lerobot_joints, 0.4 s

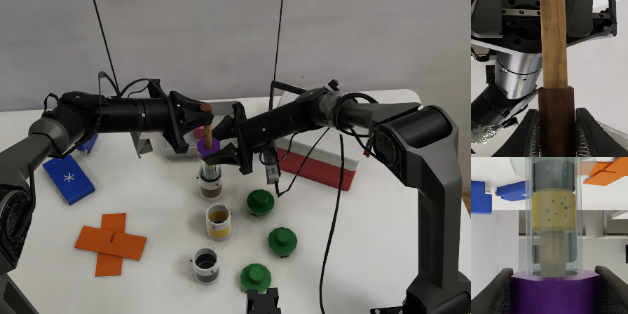R joints 21 120 -75 80 56 57, 362 23 159, 2 89 -45, -100 2 0, 46. L joints -14 97 -64 -81 51 -71, 359 33 271, 27 -89 -38, 96 29 2, 20. Camera -211 34 919, 58 -6 -81, -10 -99 0
{"right_j1.pos": 21.1, "right_j2.pos": 119.7, "right_j3.pos": -75.1, "right_j4.pos": 80.0, "right_j5.pos": 56.1, "right_j6.pos": 57.1, "right_grip.pos": 46, "left_j1.pos": -14.3, "left_j2.pos": 96.7, "left_j3.pos": -64.2, "left_j4.pos": -81.0, "left_j5.pos": 51.5, "left_j6.pos": -70.9, "left_grip.pos": 20}

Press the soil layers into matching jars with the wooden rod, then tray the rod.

{"right_j1.pos": 21.1, "right_j2.pos": 119.9, "right_j3.pos": -75.3, "right_j4.pos": 80.0, "right_j5.pos": 56.6, "right_j6.pos": 56.5, "right_grip.pos": 0, "left_j1.pos": -14.2, "left_j2.pos": 98.5, "left_j3.pos": -62.4, "left_j4.pos": -82.4, "left_j5.pos": 51.2, "left_j6.pos": -67.5, "left_grip.pos": 0}
